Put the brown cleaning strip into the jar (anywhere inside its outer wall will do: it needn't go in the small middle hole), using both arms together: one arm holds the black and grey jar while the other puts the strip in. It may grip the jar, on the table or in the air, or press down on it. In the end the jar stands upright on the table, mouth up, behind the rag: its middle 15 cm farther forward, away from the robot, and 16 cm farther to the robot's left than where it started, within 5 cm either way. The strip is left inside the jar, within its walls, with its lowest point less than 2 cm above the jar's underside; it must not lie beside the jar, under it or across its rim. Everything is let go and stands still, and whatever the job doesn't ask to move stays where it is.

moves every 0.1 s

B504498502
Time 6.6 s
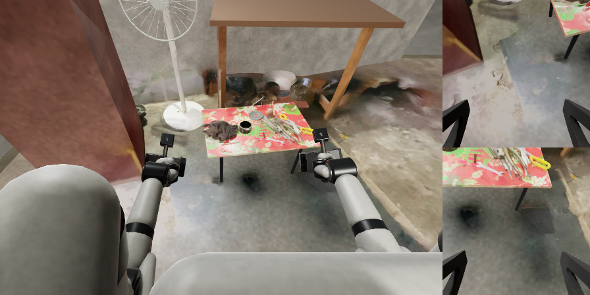C546 R583653391513565575598480500089e572601274 L445657387489568573598518498089e454602271

R501498502 B509496503
R501498502 B513494504
R501498501 B517492504
B518491504
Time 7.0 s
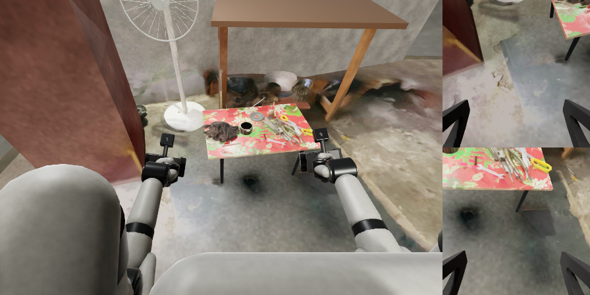C546 R583653391513565575598480500089e572601273 L445657387489568573598518498089e454602271

R500498501 B518491504
B518491504
B517491504
B517492504
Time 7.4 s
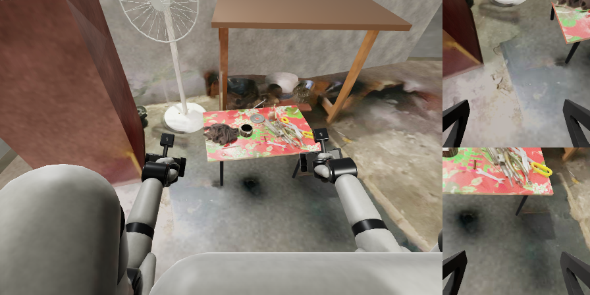C546 R583653391513565575598480500089e572601273 L445657387489568573598518498089e454602271

B517492504
B517492504
B517491505
B517491504
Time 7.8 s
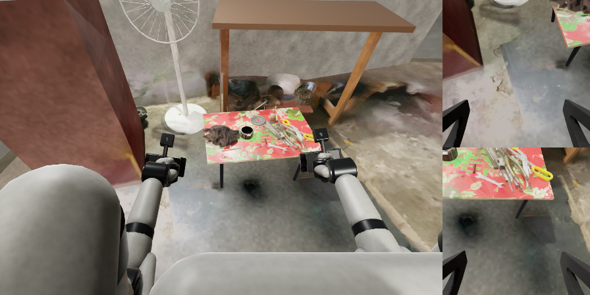C546 R583653391513565575598480500089e572601273 L445657387489568573598518498089e454602271

B518491504
B518491504
B518492504
B518492504
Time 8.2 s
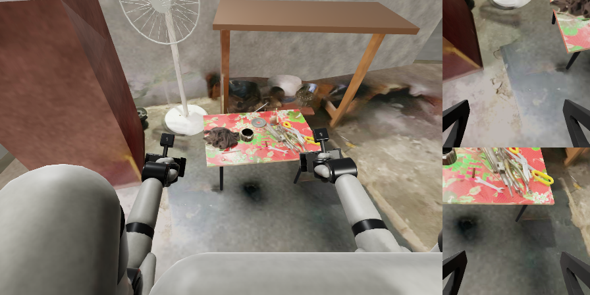C546 R583653391513565575598480500089e572601273 L445657387489568573598518498089e454602271

B517492505
B517491505
B517491504
B517491504
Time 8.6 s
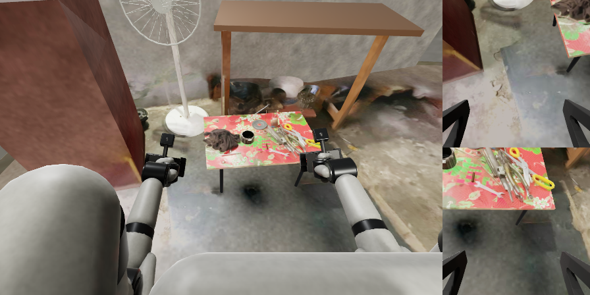C546 R583653391513565575598480500089e572601273 L445657387489568573598518498089e454602271

B517491504
B518491504
B518491504
B518492504
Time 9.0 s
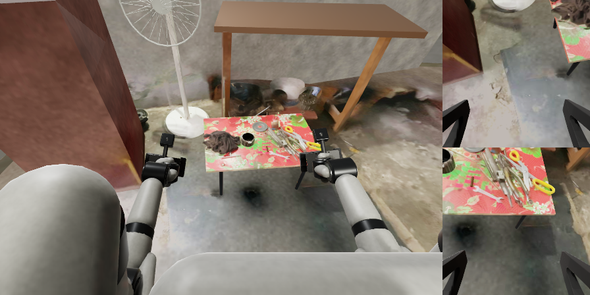C546 R583653391513565575598480500089e572601273 L445657387489568573598518498089e454602271

B517492505
B517492504
B517491504
B517491504
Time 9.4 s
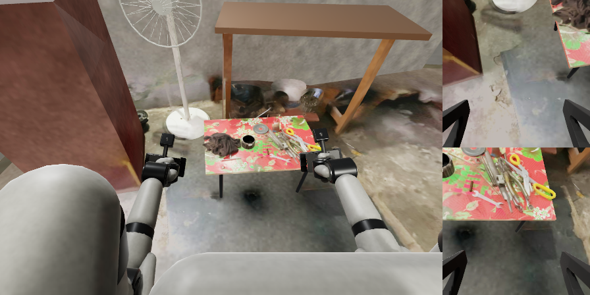C546 R583653391513565575598480500089e572601273 L445657387489568573598518498089e454602271

B518491504
B518491505
B518491505
B517491504
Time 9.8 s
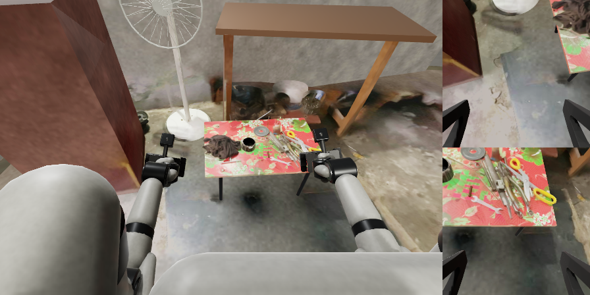C546 R583653391513565575598480500089e572601273 L445657387489568573598518498089e454602271

B517492504
B517492504
B517492504
B517491504
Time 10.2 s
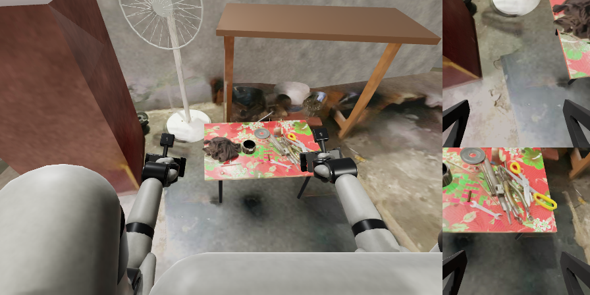C546 R583653391513565575598480500089e572601273 L445657387489568573598518498089e454602271

B517491504
B517491504
B518491505
B518491505
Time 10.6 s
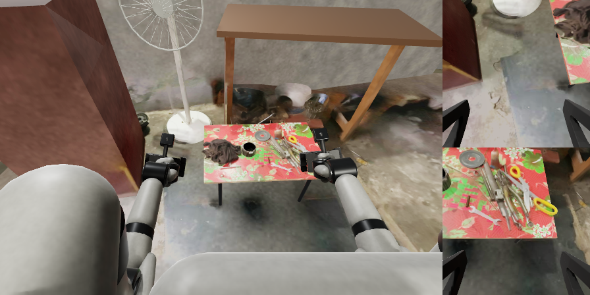C546 R583653391513565575598480500089e572601273 L445657387489568573598518498089e454602271

B518491504
B517492504
B517492504
B517492504
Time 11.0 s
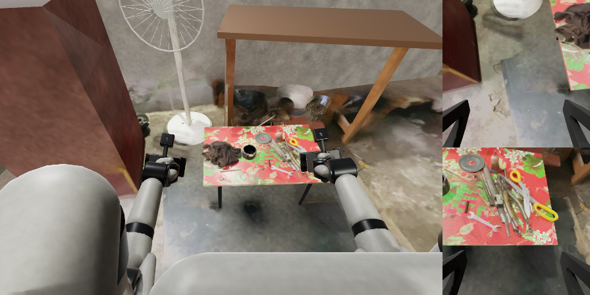C546 R583653391513565575598480500089e572601273 L445657387489568573598518498089e454602271

B517491504
B518491504
B518491504
B518491505
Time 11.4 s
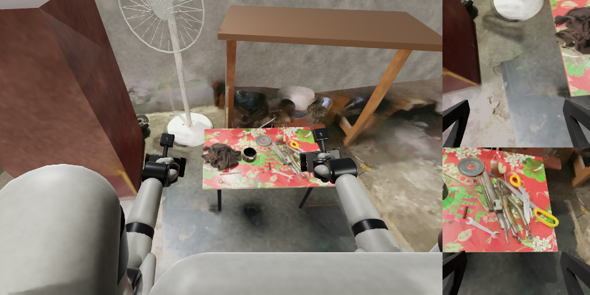C546 R583653391513565575598480500089e572601273 L445657387489568573598518498089e454602271

B517491505
B517491504
B517492504
B517492504
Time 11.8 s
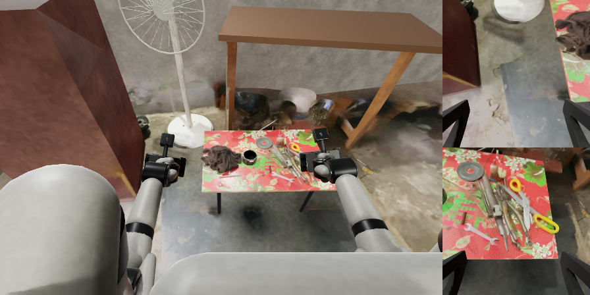C546 R583653391513565575598480500089e572601273 L445657387489568573598518498089e454602271

B517492504
B517491504
B517491504
B517491504
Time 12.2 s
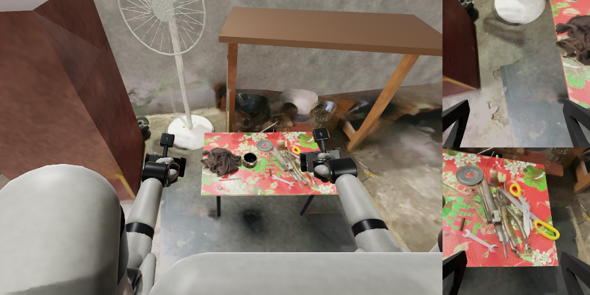C546 R583653391513565575598480500089e572601273 L445657387489568573598518498089e454602271

B518491505
B518491505
B518491504
B517491504
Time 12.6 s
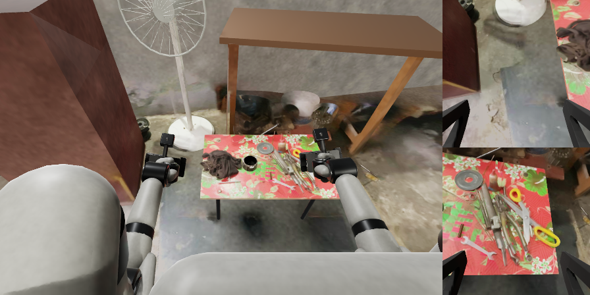C546 R583653391513565575598480500089e572601273 L445657387489568573598518498089e454602271

B517492504
B517492504
B517492504
B517491504
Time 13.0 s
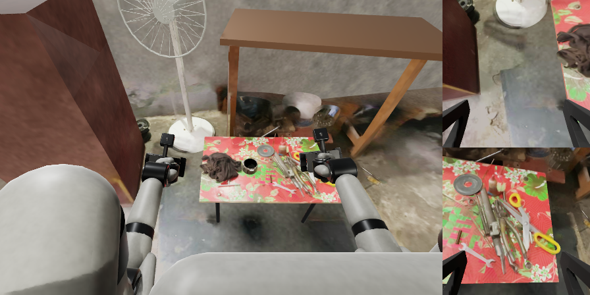C546 R583653391513565575598480500089e572601273 L445657387489568573598518498089e454602271

B517491504
B517491504
B517491505
B518491505
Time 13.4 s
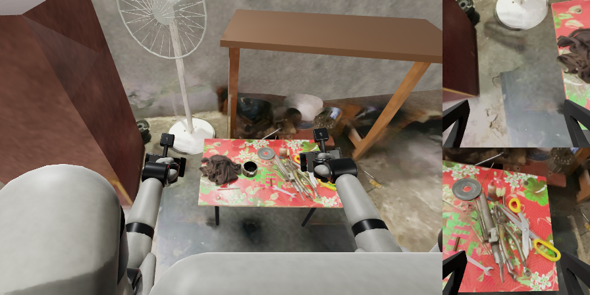C546 R583653391513565575598480500089e572601273 L445657387489568573598518498089e454602271

B518491504
B518491504
B517492504
B517492504
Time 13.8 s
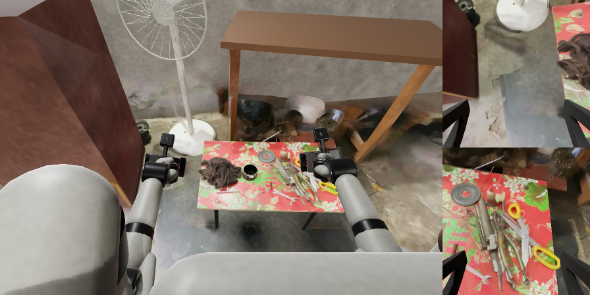C546 R583653391513565575598480500089e572601273 L445657387489568573598518498089e454602271

B517492504
B517491504
B517491504
B517491504
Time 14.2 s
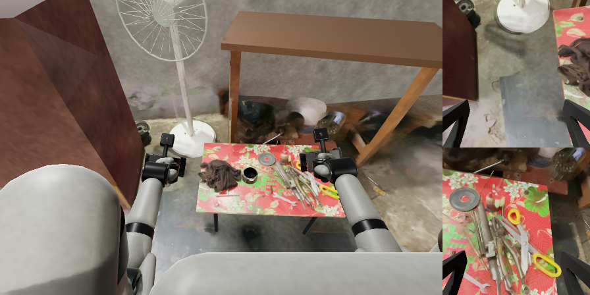C546 R583653391513565575598480500089e572601273 L445657387489568573598518498089e454602271

B517491504
B517491505
B517491505
B518491504
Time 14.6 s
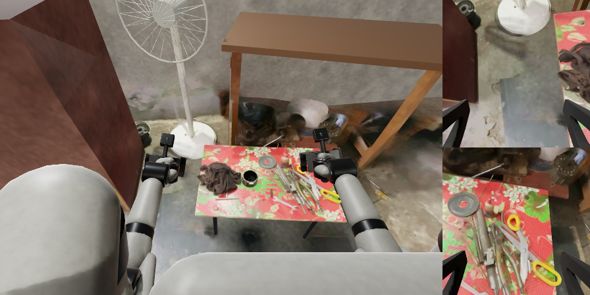C546 R583653391513565575598480500089e572601273 L445657387489568573598518498089e454602271

B518492504
B518492504
B517492504
B517491504
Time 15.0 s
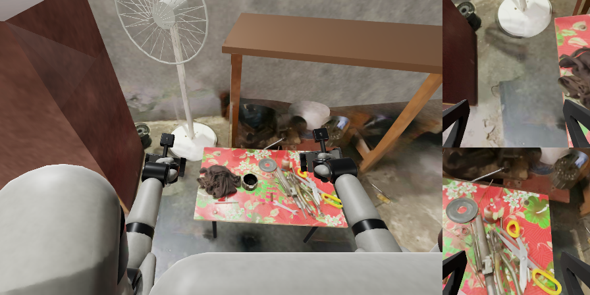C546 R583653391513565575598480500089e572601273 L445657387489568573598518498089e454602271

B517491504
B517491504
B517491505
B517491505
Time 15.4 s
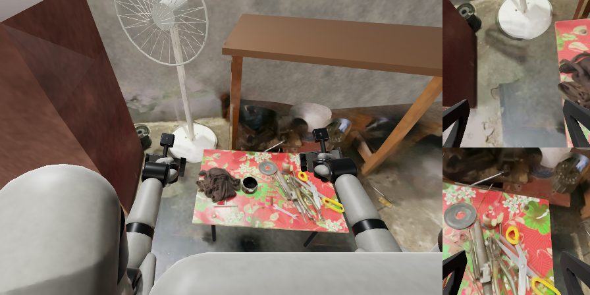C546 R583653391513565575598480500089e572601273 L445657387489568573598518498089e454602271

B517491504
B517491504
B517491504
B517492504
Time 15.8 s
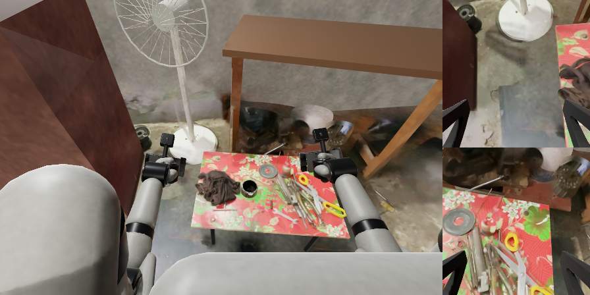C546 R583653391513565575598480500089e572601273 L445657387489568573598518498089e454602271

B517492504
B517492504
B517491504
B518491505
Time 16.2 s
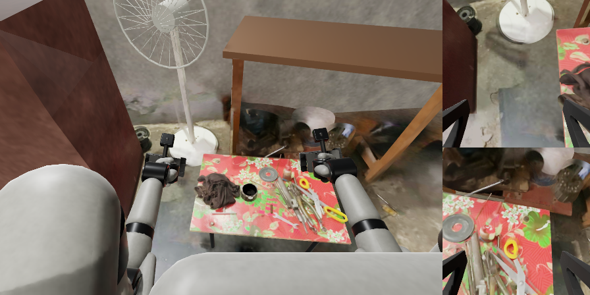C546 R583653391513565575598480500089e572601273 L445657387489568573598518498089e454602271

B518491505
B518491504
B517491504
B517491504
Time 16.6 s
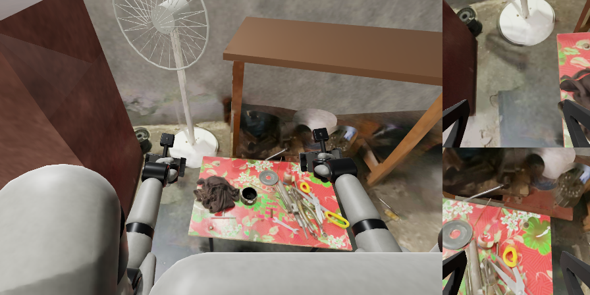C546 R583653391513565575598480500089e572601273 L445657387489568573598518498089e454602271

B517491504
B517492504
B517492504
B517492504
